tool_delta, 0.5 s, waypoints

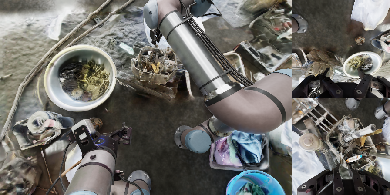R 80 631 424, -20 94 -27, -69 -33 -64, 30. L -105 491 -15, -5 89 46, -100 -1 -9, 87. Camera 899, 5 98 18, 100 -5 0

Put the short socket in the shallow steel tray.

R510495507508491498501
